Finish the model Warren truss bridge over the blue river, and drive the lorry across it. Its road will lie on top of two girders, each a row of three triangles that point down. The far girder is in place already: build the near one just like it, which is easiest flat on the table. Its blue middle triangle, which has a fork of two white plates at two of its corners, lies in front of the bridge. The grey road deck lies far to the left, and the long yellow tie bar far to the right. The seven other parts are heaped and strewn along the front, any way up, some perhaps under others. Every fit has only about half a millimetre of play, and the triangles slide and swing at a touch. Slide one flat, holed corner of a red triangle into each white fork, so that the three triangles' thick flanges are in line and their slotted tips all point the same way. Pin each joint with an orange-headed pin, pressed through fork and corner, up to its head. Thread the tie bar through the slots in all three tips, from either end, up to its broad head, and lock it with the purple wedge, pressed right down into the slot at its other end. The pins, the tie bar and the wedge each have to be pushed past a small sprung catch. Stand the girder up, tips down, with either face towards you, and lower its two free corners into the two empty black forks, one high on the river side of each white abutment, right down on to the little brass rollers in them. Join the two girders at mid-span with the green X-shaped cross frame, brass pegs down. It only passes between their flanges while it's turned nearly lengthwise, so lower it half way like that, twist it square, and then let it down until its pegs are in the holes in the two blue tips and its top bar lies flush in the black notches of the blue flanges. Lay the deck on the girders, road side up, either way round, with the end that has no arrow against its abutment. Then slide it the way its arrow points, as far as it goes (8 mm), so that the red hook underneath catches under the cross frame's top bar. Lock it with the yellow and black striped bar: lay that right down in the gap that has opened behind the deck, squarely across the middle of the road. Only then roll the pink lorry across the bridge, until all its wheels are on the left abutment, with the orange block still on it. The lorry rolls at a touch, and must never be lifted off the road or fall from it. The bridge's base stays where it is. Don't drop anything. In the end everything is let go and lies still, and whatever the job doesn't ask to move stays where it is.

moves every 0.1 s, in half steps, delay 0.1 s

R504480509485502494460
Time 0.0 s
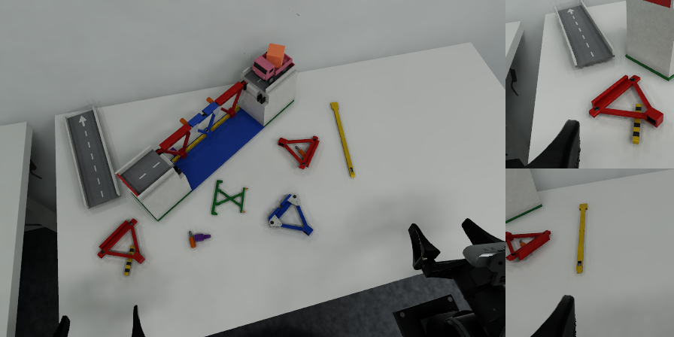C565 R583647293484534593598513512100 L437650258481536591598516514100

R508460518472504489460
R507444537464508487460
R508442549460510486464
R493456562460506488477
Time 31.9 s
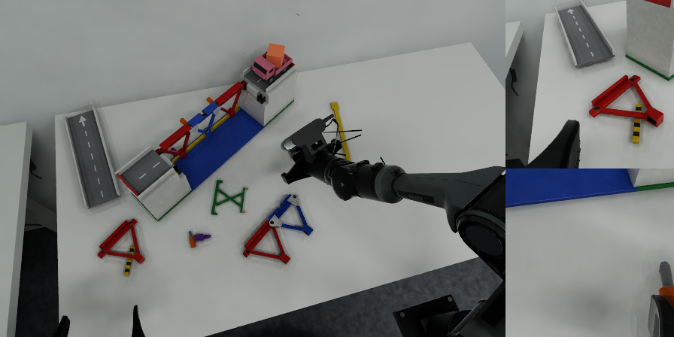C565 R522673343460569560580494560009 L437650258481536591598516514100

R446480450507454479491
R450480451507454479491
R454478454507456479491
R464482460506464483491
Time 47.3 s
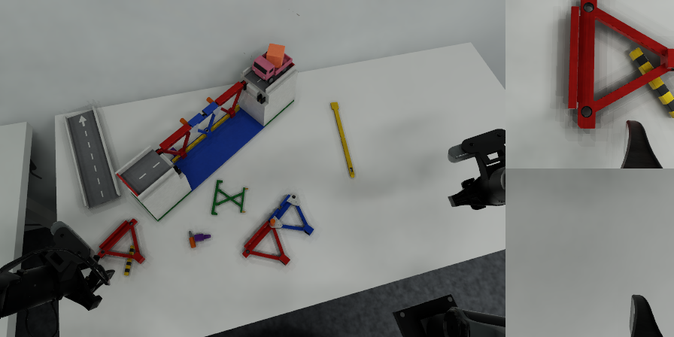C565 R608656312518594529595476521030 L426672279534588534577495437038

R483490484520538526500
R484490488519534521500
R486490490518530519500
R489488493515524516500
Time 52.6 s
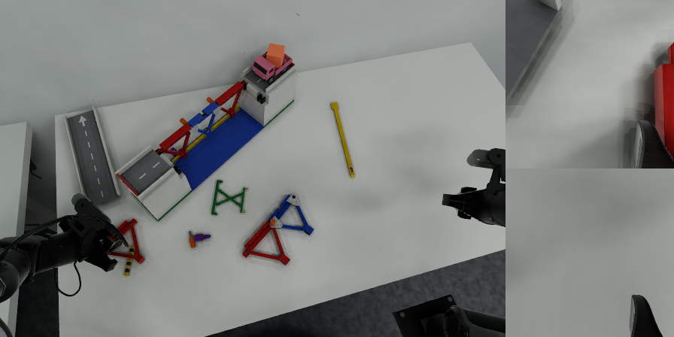C565 R602655307507591542599500483030 L425684297532587538577499436025

L500500500500500500495
L500500500500500500495
L500500500500500500495
L500500500500500500495
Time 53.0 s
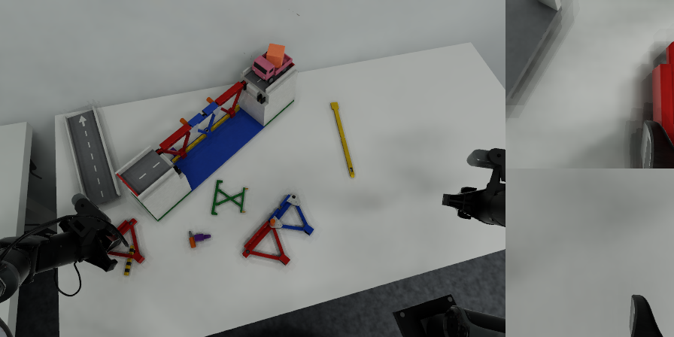C565 R602655307507591542599500483030 L425684297532587538577499436019

L500500500500500500495
L500500500500500500495
L500500500500500500509
hold
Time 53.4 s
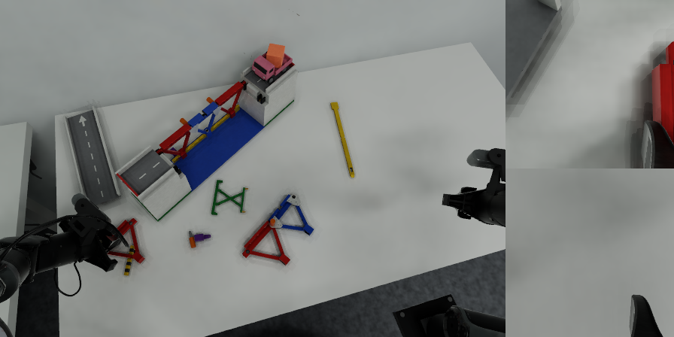C565 R602655307507591542599500483030 L425684297532587538577499436018

L498468500
L496438499
L498406501
L500386502
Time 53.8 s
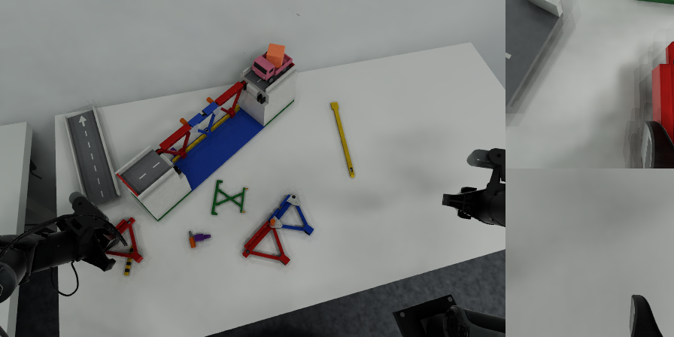C565 R602655307507591542599500483030 L425679297532587537577499437018

L500378500
L498376500
L501378521500494500500
L504382542504490501500
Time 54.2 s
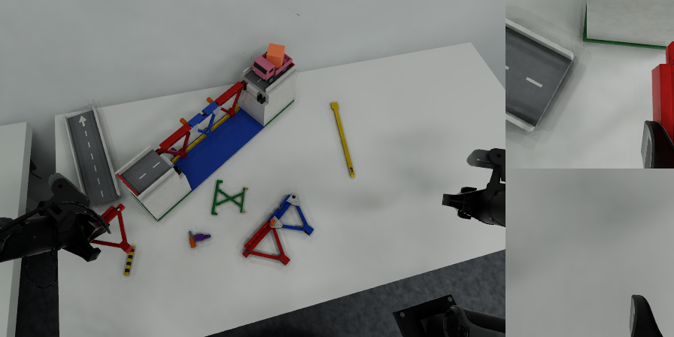C565 R602655307507591542599500483030 L425661299532587538577499436018

L511394571506482501500
L521404592508478502500
L527424589508478500500
L530444579506480499500
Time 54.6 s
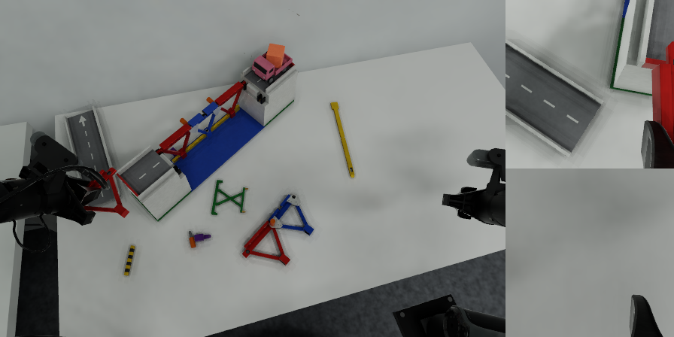C565 R602655307507591542599500483030 L427644311527585545583503444019

L530458571505482497500
L518470552502488499500
L522470553504488499500
L529466559507488498500
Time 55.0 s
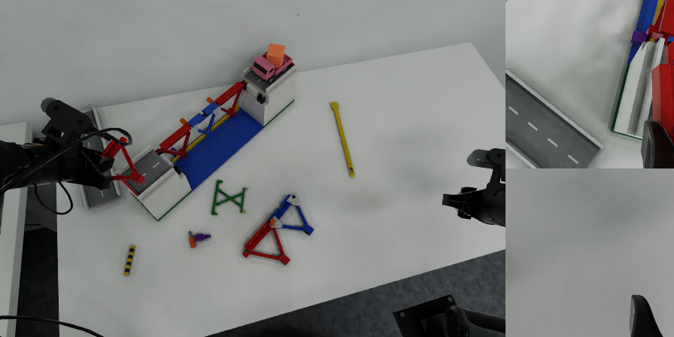C565 R602655307507591542599500483030 L433638322526584548587502450019

L537462567509486498500
L526468552509490498500
L531468551509490498500
L538468555509492498500
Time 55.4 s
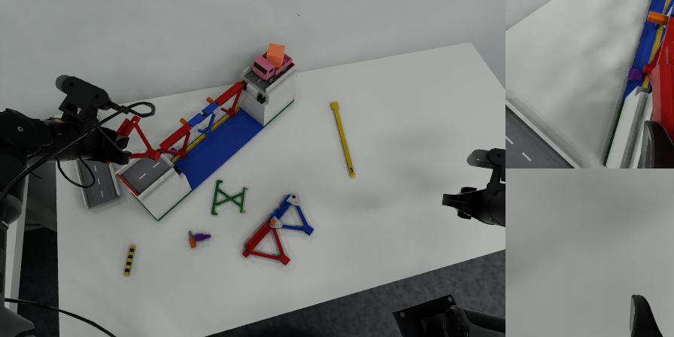C565 R602655307507591542599500483030 L440634330525582551589501455019

L546462563511490497500
L535468550511492499500
L538470546511492497500
L545468550511494497500
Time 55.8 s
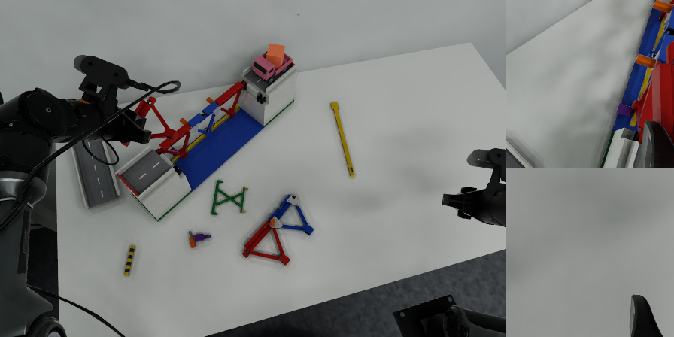C565 R602655307507591542599500483030 L448631338526580554590500457019

L554464557513494497500
L541470543511494499500
L544470540511496497500
L552470542514496495500
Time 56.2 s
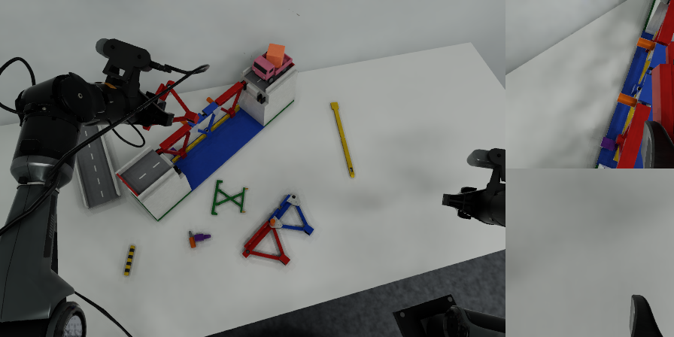C565 R602655307507591542599500483030 L457628344527578557591499459019

L563466546514496495500
L549472537513496497500
L552472533513498497500
L557472535513498497500
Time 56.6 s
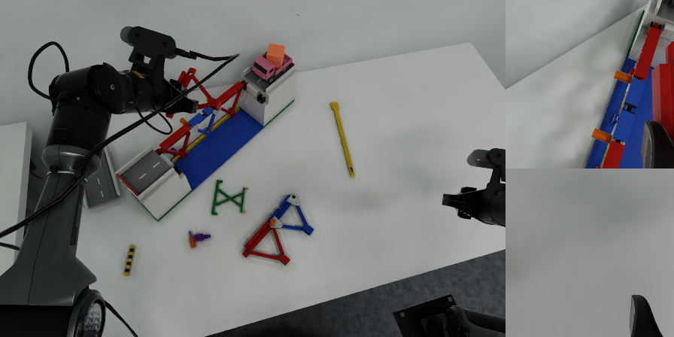C565 R602655307507591542599500483030 L467626350529575560591498459019

L567470539514500495500
L552474529511500497500
L556478524511500497500
L562480524511500497500
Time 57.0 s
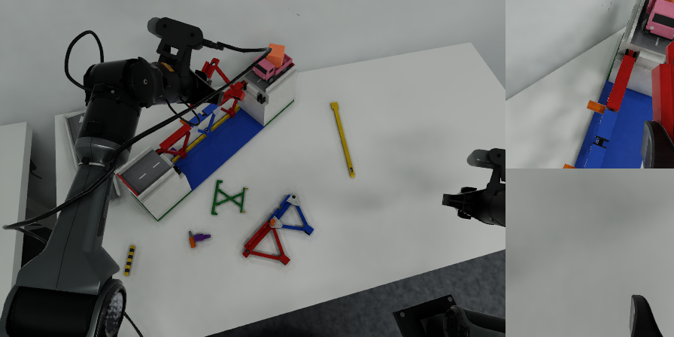C565 R602655307507591542599500483030 L479625354532572561590497457019

L574478526514502495500
L557478520513502497500
L558482516511502497500
L563486513511502499500
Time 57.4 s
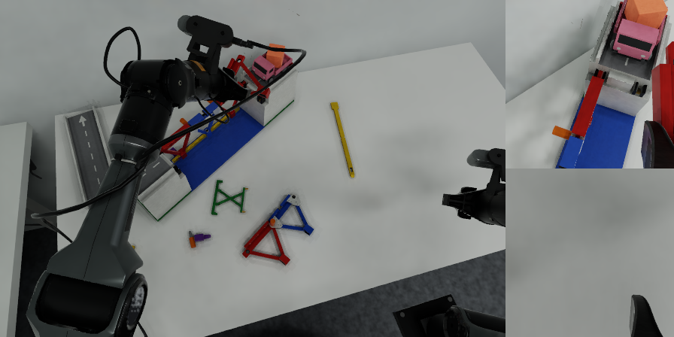C565 R602655307507591542599500483030 L490625356535570562589496455019

L573488514511502497500
L557486512511502499500
L556492506509504498500
L561496503508504500500
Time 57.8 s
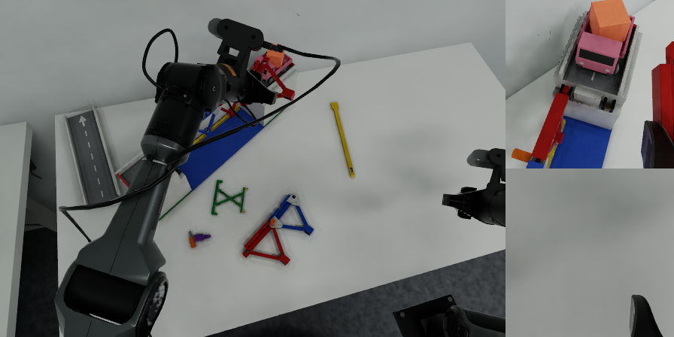C565 R602655307507591542599500483030 L501627356537569562588496452019

L570502501508506500500
L555498501508504500500
L552504496506506499500
L553510493506506501500
